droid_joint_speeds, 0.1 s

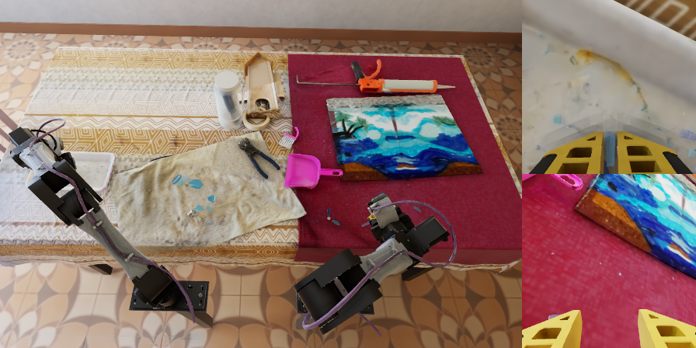R joints -59 59 24 -19 -45 -78, 220 -369 110, 82 1 -57, 32 -83 46, 33. L joints 49 146 125 -49 8 22, 396 640 14, 33 15 -93, 43 -90 0, 4. Camera -148 -16 955, 50 0 -87, 1 -100 1

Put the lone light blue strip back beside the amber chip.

[1.17, 0.20, 0.29, -0.52, 1.94, 1.90, 0.65, 0.00, 0.00, 0.00, 0.00, 0.00, 0.00, 1.00]
